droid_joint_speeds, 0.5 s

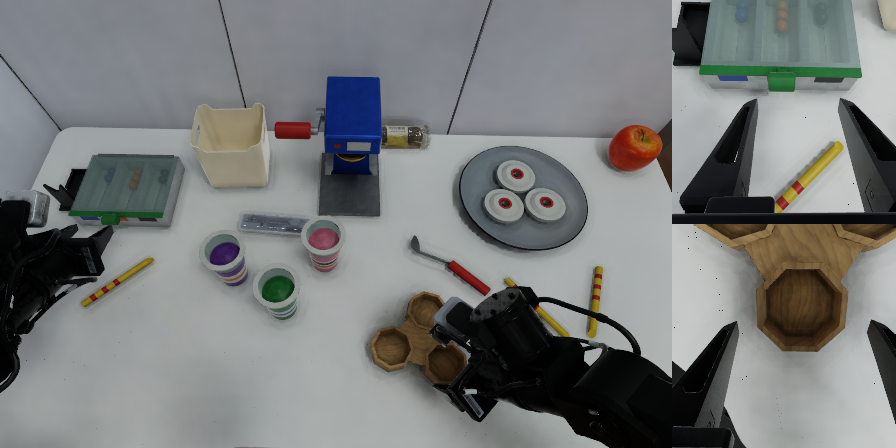R joints 40 84 -43 24 2 -5, 187 -163 52, 28 29 -92, 72 -70 0, 79. L joints 12 87 -28 -28 -12 4, 354 376 105, 85 -2 -52, 1 -100 4, 51. Camera 56 0 656, 50 2 -86, 3 -100 0

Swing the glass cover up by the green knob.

[0.00, 0.00, 0.00, 0.00, 0.00, 0.00, 0.16, 0.03, 0.14, 0.09, -0.28, -0.01, 0.05, 0.47]
